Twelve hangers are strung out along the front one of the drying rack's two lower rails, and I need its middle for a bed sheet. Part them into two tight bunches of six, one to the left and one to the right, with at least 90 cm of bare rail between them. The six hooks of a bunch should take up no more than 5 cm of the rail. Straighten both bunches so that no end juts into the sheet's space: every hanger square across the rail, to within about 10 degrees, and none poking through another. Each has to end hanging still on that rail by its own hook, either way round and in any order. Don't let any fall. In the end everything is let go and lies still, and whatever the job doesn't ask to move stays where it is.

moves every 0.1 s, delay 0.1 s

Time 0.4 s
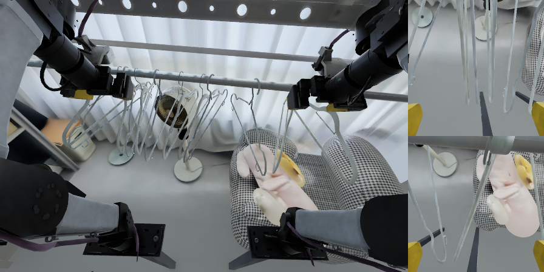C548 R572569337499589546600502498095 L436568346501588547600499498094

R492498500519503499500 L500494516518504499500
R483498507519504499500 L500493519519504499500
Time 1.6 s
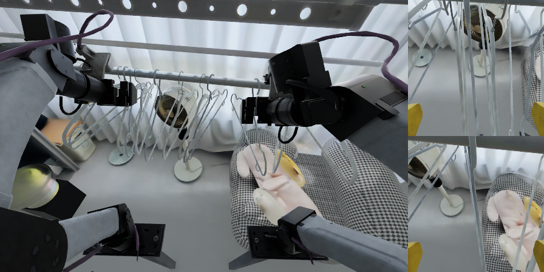C548 R542574341502565576600497500095 L436573355507569572600497493094

R481493516513511501500 L501488511513503500500
R481492515513511501500 L501487511513503500500
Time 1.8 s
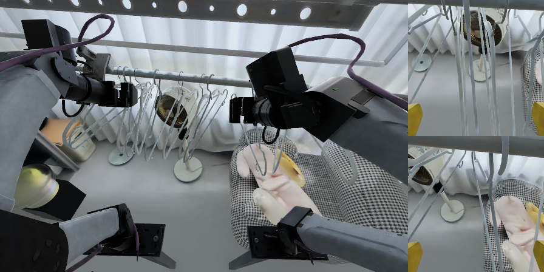C548 R534575343504561579600496498095 L436573357508565575600497492094

R476491516514510501500 L501487511514503500500
R466492516515508501500 L501489511514503500500
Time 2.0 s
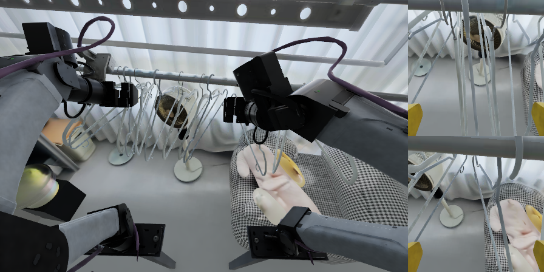C548 R530576345507557582600495495095 L436573358508562578600498491094

R474491514513507502500 L501488510512502500500
R475489515514508502500 L500487511513502500500
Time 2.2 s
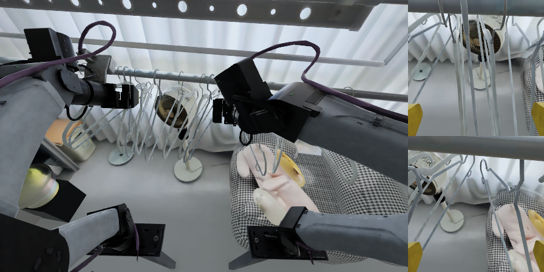C548 R523577347507554584600494495095 L436574358509560579599498490094

R473487516515508503500 L500486511514502500500
R464489517516507502500 L501489511514503499500
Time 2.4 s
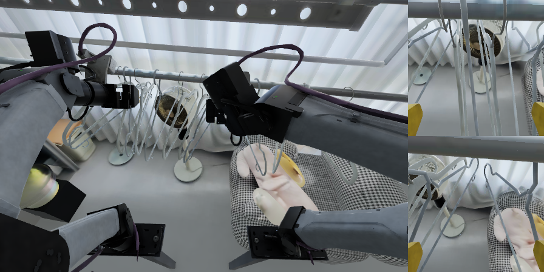C548 R519578349509551586600494493095 L436575360509557582599499490094

R473486514514507503500 L501487509513502499500
R473482515515507504500 L501486510514502499500
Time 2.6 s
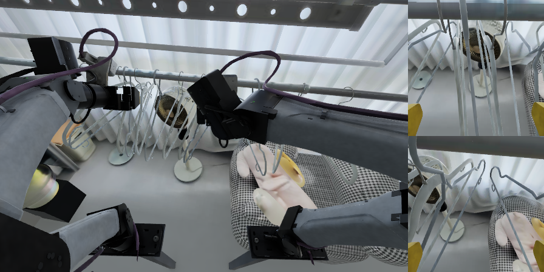C548 R514580350510548587599492493095 L436575360510555583599498489094

R470479516516507505500 L501485511515502499500
R464481517517507504500 L501486511515503499500
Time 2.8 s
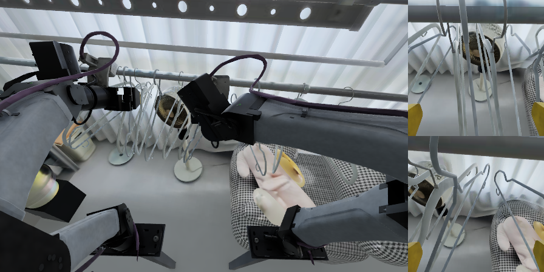C548 R510580352511544589599493491095 L436576361511552585599499488094

R462485516517506503500 L501486512516503499500
R467485515517506503500 L501485512516503499500
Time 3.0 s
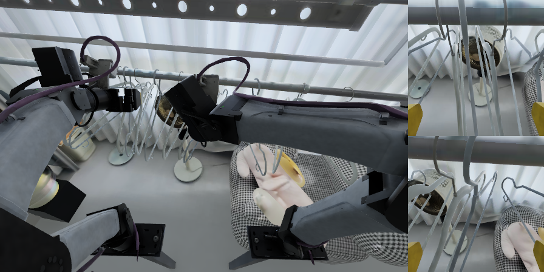C548 R502581355512538592599493490095 L436577363512548587599498487094

R472483514516506503500 L501484511515502499500
R481481511514506503500 L501482509514502500500
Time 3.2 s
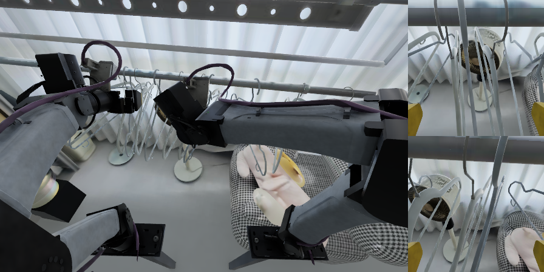C548 R498581356513534593599494489095 L436577364513545588599498487094

R485481509513505503500 L501482508513502500500
R487483507512505502500 L501484508513502500500
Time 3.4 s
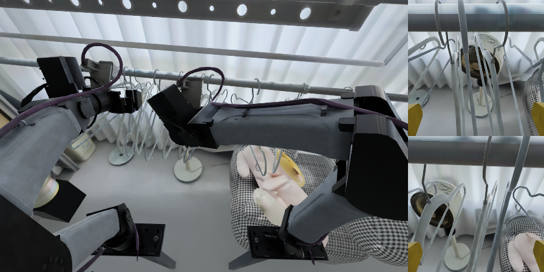C548 R495581358514530595599495487095 L436577365513541590599499486094

R486485507512505501500 L501485507512502499500
R487488506510504501500 L501486506511502499500
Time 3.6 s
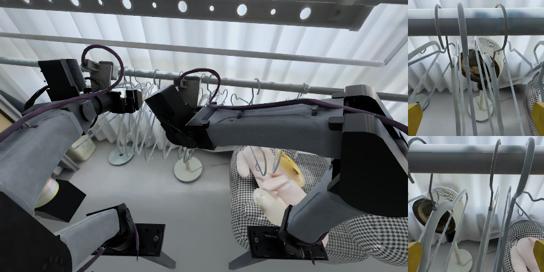C548 R493580359514525596599496486095 L436577366513538591599499486094

R489488505509504501500 L500485506511502499500
R492487504508504501500 L500486505510502500500
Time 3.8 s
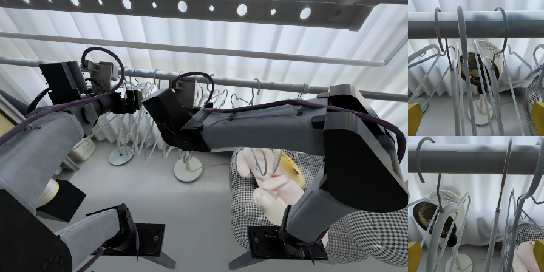C548 R490581360515521597599496486095 L436577366514535593599499485094

R493489503508504501500 L500488505509502500500
R492490503508503501500 L501489506509502500500
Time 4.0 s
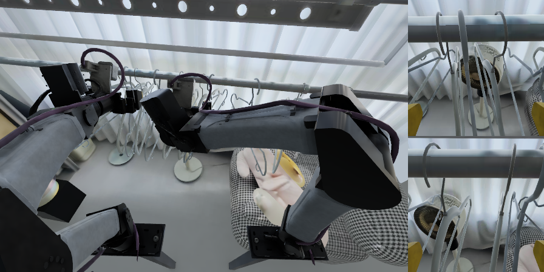C548 R490580361516519597599496485095 L436576367514533593599500485094

R491491503508503501500 L500490506509502499500
R494494502506503500500 L500491505508502499500
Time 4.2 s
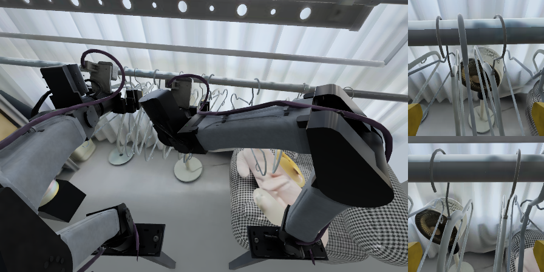C548 R488579361516516597599498485095 L436576367515531594599500485094

R497496500504503499500 L500490504506501499500
R500496499503503499500 L500489503505501499500
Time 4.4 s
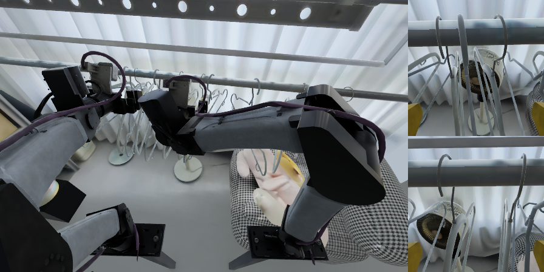C548 R487579362516514598599498484095 L436576368515529595599500484094

R501497499502503499500 L501490502505501500500
R500498499502503499500 L501491502504501500500
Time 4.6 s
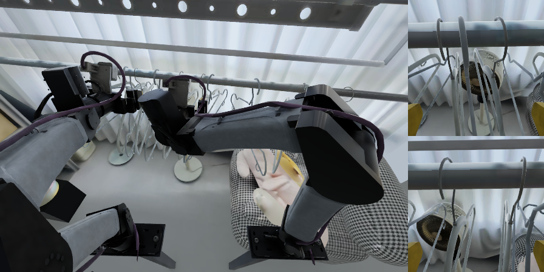C548 R487578362516513598599498484095 L436576368515529595599500484094

R500500498 L501491502504501500500
L501492502504501500500
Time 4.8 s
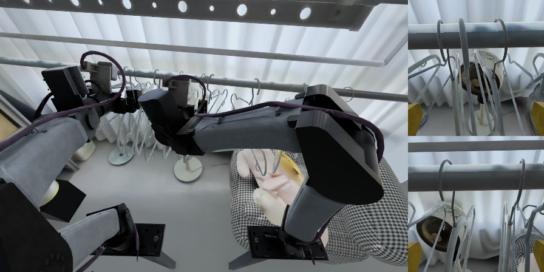C548 R487578362517513598599499483095 L436576368515528595599500485094

L501492502504501500500
L501492502504501500500
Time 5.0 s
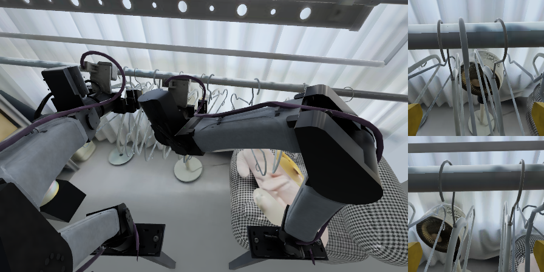C548 R487578362517512598599499483095 L436576368515528595599500485094

L501492502504501500500
L501493502503501499500
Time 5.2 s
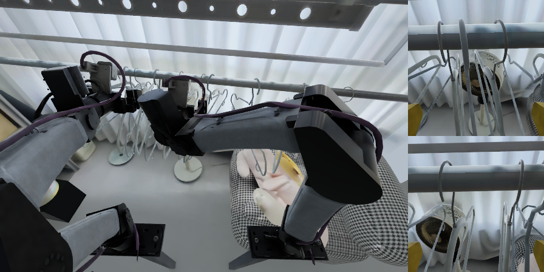C548 R487578362518512598598498483095 L436575368515527595599500485094

L501494501503501499500
L501495501
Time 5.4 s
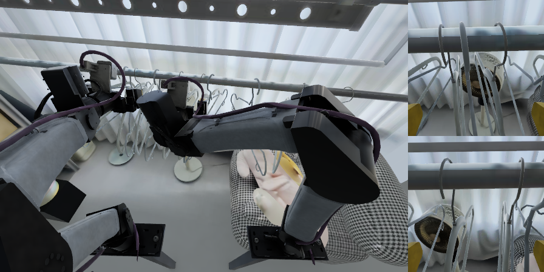C548 R487578362518512598598498482095 L436575368515527595599500485094

L501495501
L501496501
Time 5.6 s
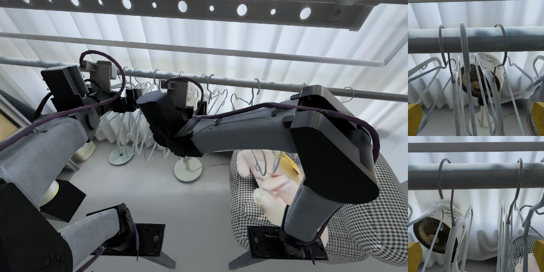C548 R487578362519511598598498481095 L436575368515527595599500485094

L501496501
L501496501
L501496501
L501496501
L501496501
L501496501
L501496501
L501497500
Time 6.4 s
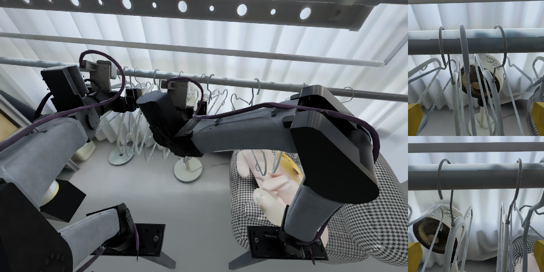C548 R487578362519511598598498481095 L436574368515526595599500484094

L500498500
hold
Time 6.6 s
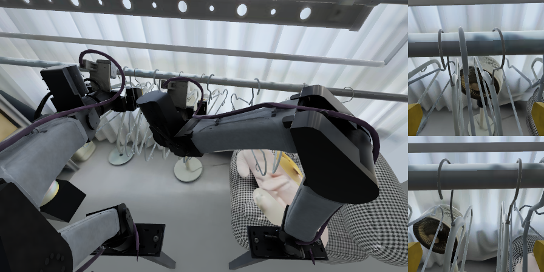C548 R487578362519511598598498481095 L437574368516525595599500484094

hold
hold
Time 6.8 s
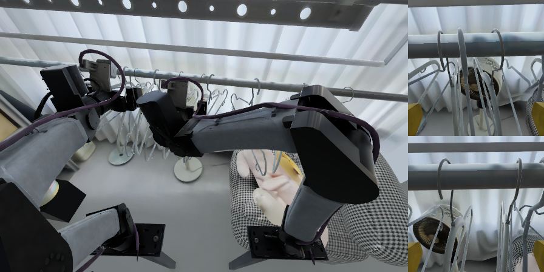C548 R487578362519511598598498481095 L437574368516525596599500483094

hold
R500503508501503500500 L499501500
R501506515502506500500 L500502500502500500500
R503506522503509500500 L501502501503500500500
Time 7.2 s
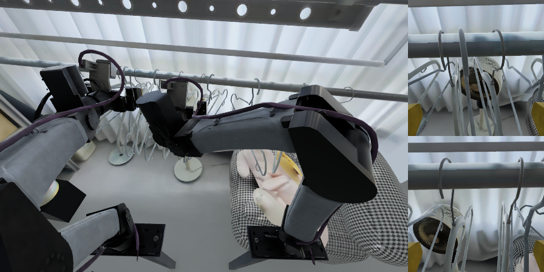C548 R486579362519511597598497481095 L436574368516525596599500484094

R506503525503511500500 L501503502504500500500
R511497527503511501500 L501499502505499500500
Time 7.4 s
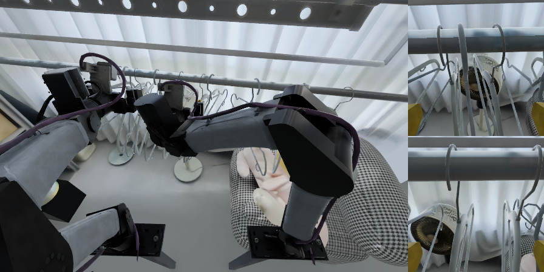C548 R485582365522511597598496478095 L437575368516524596599500484094

R511493528503511502500 L502498503506499500500
R512493523502509501500 L503499503506499500500
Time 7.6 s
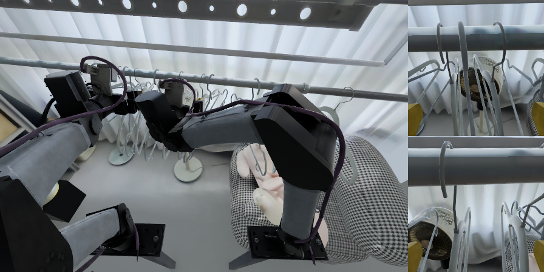C548 R486582370528509596596497472095 L437576368516522596599499484094

R512496518501507501500 L503498504506498500500
R515498510500505499500 L506499504506497500500
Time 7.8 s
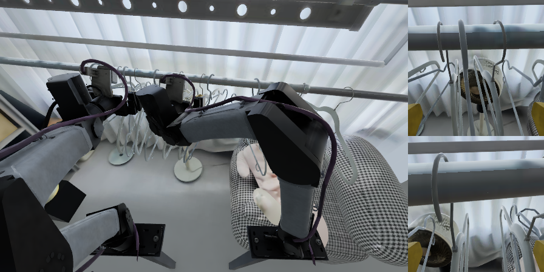C548 R487581373530509595595499470095 L437577368516520597599499484094

R516499504500503499500 L508499503507497500500
R521500500500504499500 L512499502507496500500
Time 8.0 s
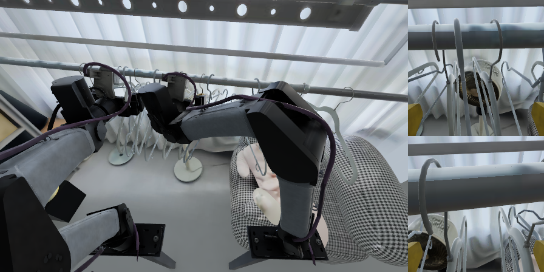C548 R488581375532509594595499468095 L439578369516517597599499484094

R526500497500506499500 L515499502508495500500
R538498494499508500500 L519496502508494500500
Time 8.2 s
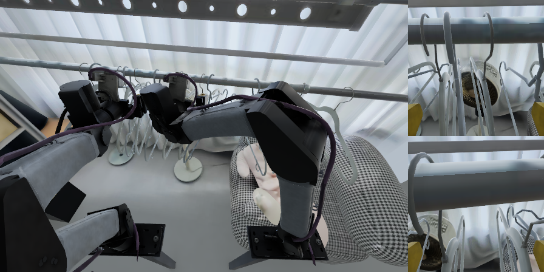C548 R489582375533509594595497468095 L441579369516516597599499484094

R547491492500509502500 L519495501509492500500
R555488490499509503500 L515492501509491500500
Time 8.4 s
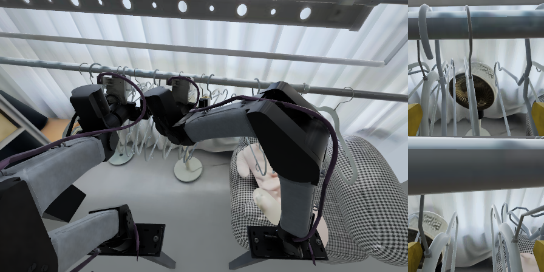C548 R493584374535510593594495465095 L446581369516514598599499484094

R558489491499509503500 L511491501508489500500
R549493492498508503500 L504490502507490500500
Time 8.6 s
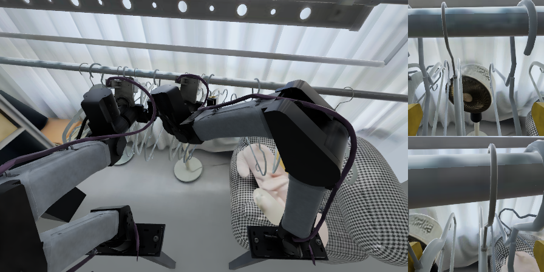C548 R502581373539511591592497461095 L450581369514511598599500486094

R548498491497507502500 L504492504506488500500
R548500490496506502500 L504496506504487500500
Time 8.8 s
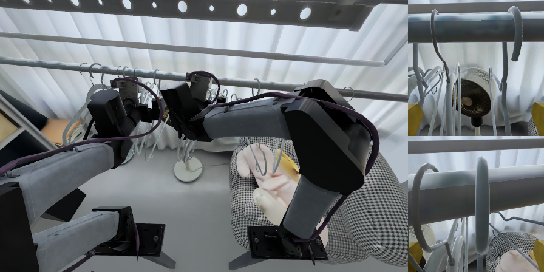C548 R508580372542512590590498457095 L452580369510507599599500490094

R544502490496505502500 L506498505503488500500
R545500490495505503500 L503498507503486500500
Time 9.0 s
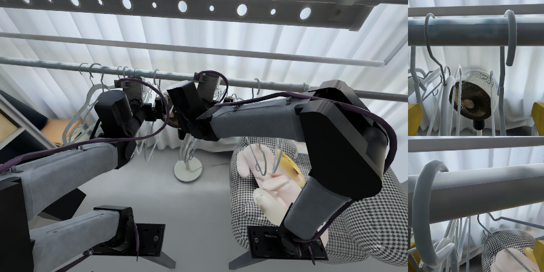C548 R513580371545513589589498455095 L454581370508507599600500492094

R546501489495504503500 L502496509503483500500
R542503489495504502500 L501496509503485500500
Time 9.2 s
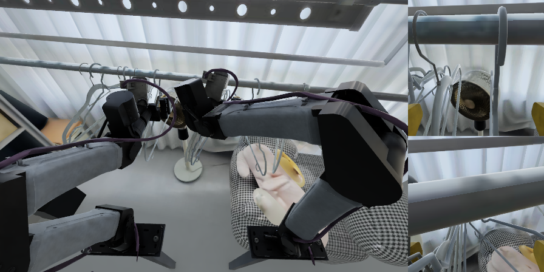C548 R519579370547515587588498453095 L456582371503507600600501496094

R545503489495504502500 L500491512503483500500
R545503490495503502500 L499483515505481500500
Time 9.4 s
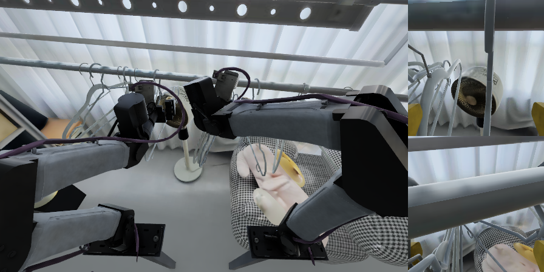C548 R526579369549517586587498451095 L458585372498509600600502502094

R542504490496502502500 L500481515505483499500
R543503490497501501500 L497484514505486499500
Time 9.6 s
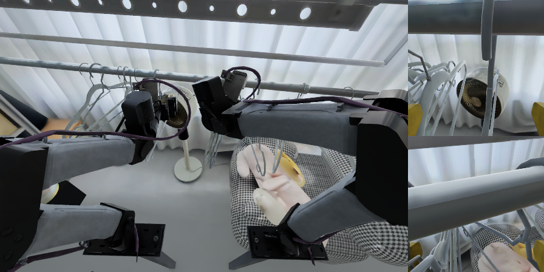C548 R534579367551520584586499448095 L460583375490508599600503509094

R543503490497499501500 L491486512504487499500
R539503492497499500500 L492488511504489499500
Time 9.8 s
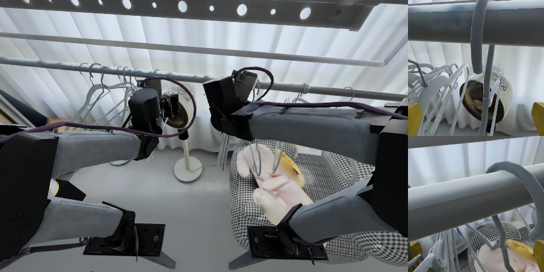C548 R538580366551521583585499448095 L459583376486507599599502514094

R539499492 L492488509503493499500
R539499493 L491488508503495499500
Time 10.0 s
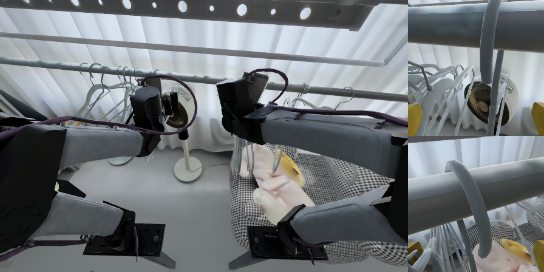C548 R545580365552522582585498447095 L458583378482507598598502518094

R535500493 L492488506503497500500
R537499493 L487489507502498500500
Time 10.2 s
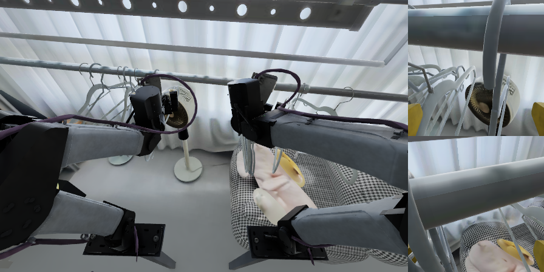C548 R552580364552523582585497447095 L457583379480506598598502519094

R537498494501497501500 L484491506
R535498494501497501500 L485491506
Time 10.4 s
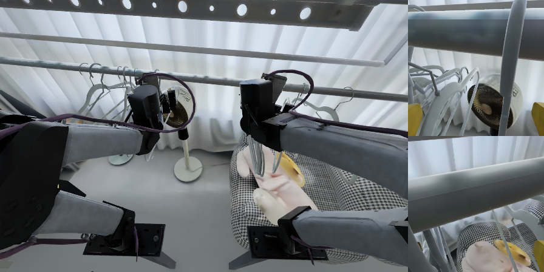C548 R559581363553523582584497447095 L453582379478506597598502522094

R535498493501497501500 L482491506
R535498494501496501500 L478491507500501500500
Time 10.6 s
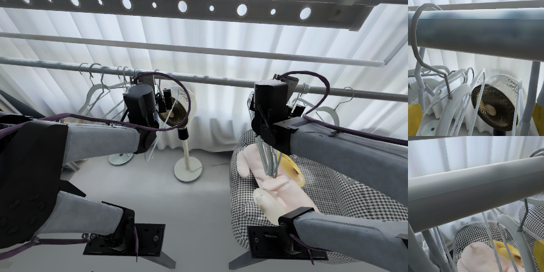C548 R565580362553523581584498446095 L451582380478506597598501522094

R532499494501496501500 L478491507
R533499494502496500500 L473491507498501500500
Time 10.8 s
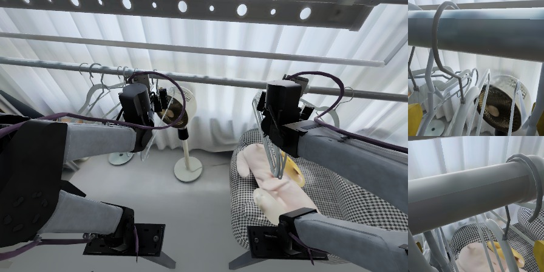C548 R573580360554524581583498445095 L445582381476506597597501524094

R533499494502495500500 L470491508497502500500
R530499494502495500500 L472491508497502500500
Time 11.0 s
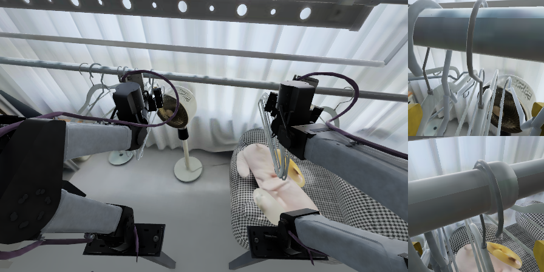C548 R578581360554524581584498445095 L440582382476508597597501524094

R531498494502495500500 L471491507496503499500
R531497494502494500500 L471493508495504499500
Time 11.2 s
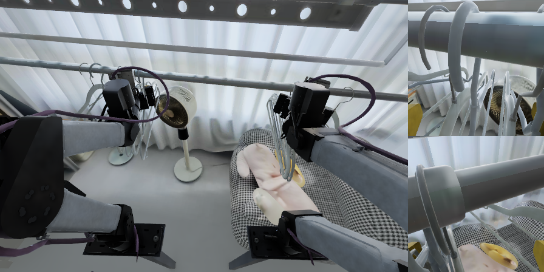C548 R584581358554524581584498445095 L434582383476509597597501524094

R528498494502495500500 L473493508495503499500
R529498494502494500500 L471495508494503499500
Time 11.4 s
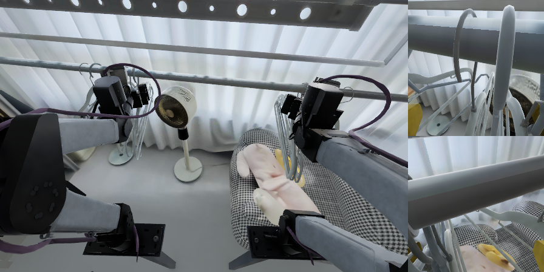C548 R590581358554525580583498445095 L429581383476511596597500524094

R530497495503494500500 L470499510493504500500
R528497495503495500500 L471501509493503500500
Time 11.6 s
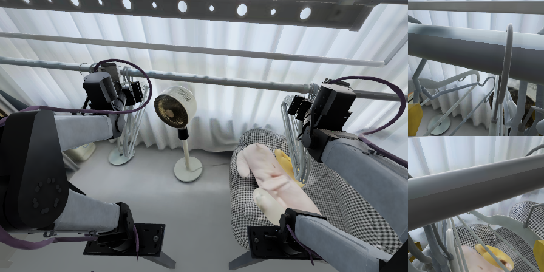C548 R595581357553525581584499445095 L424580384476512596597499524094

R529497496503493499500 L469502509493503500500
R529498499502490499500 L469502509493503500500
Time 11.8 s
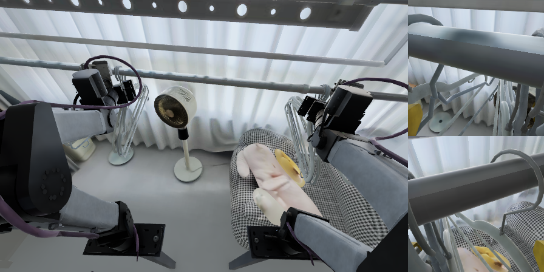C548 R602581355553525581584500445095 L417580386477516596597498523094

R529498498502490499500 L470501508494502501500
R527494501503487499500 L467500509494505501500
